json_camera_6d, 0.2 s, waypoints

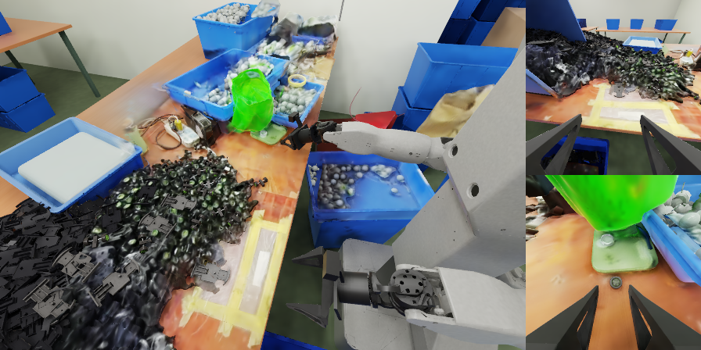R 107 -155 1001, -63 0 78, 64 -57 51, 45. L 69 228 489, -92 9 39, 22 -71 67, 89. Camera 676, 0 -67 -74
{"right": {"position": [0.107, -0.155, 1.001], "rotation": [-0.447, -0.820, -0.358, 0.638, -0.572, 0.515], "gripper": 0.045}, "left": {"position": [0.069, 0.228, 0.489], "rotation": [-0.338, -0.702, -0.627, 0.216, -0.706, 0.675], "gripper": 0.089}}

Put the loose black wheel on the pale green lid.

{"right": {"position": [0.107, -0.158, 1.002], "rotation": [-0.442, -0.822, -0.360, 0.643, -0.570, 0.511], "gripper": 0.046}, "left": {"position": [0.070, 0.230, 0.489], "rotation": [-0.338, -0.702, -0.627, 0.216, -0.706, 0.675], "gripper": 0.089}}
